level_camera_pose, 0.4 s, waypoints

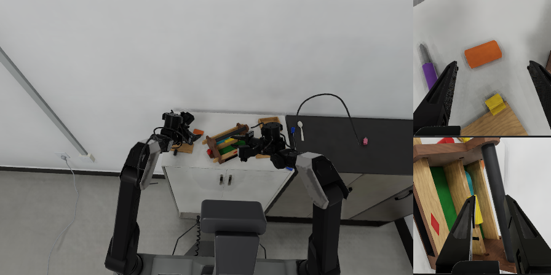R 111 798 523, -80 39 45, -4 -79 62, 31. L -59 868 623, 52 60 61, 77 0 -64, 71. Camera 927, 0 83 56, 100 0 0
R528700381420539545496421562031 L485717406552560561577500436071

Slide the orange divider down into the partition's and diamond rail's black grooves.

R530696382420537547501422563031 L486720408550557565580499439072
